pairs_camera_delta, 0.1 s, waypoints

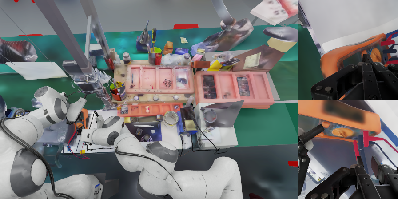R -430 222 1056, -75 9 66, 38 87 31, 21. L -441 127 1072, 17 48 86, -33 85 -41, 0. Camera 1141, -1 -39 -92

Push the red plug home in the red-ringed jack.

R: position x=+46 y=-4 z=-46 rotation rx=+3.6 ry=+8.3 rz=+3.8 | L: position x=+3 y=+5 z=-32 rotation rx=+0.3 ry=-0.1 rz=+0.2
